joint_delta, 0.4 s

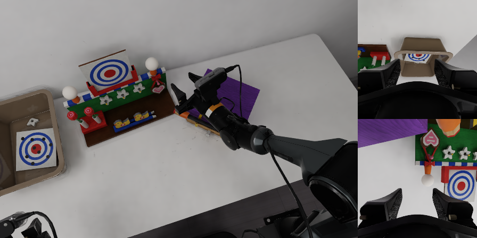R joints 22 104 -48 4 -40 -3, 468 -124 194, 92 32 -22, -33 95 0, 56. L joints 14 42 -30 -3 45 4, 201 332 209, 61 12 -78, -16 99 3, 56. Camera 130 -7 767, 37 -11 -92, -30 -96 0

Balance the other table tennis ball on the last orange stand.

R459367581494648503501 L500500500500500500501
